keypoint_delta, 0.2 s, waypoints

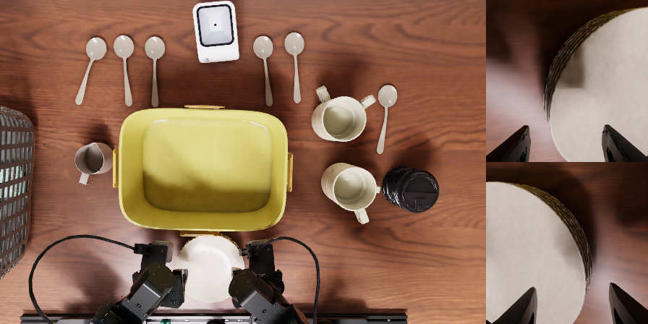R 13 946 -304, -34 93 14, 94 33 3, 46. L -136 946 -310, 32 94 7, 95 -32 3, 46. Camera 1018, 1 100 -7, 100 -1 0

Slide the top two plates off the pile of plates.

R494518500507504497499500496 L505519500494502498503498498
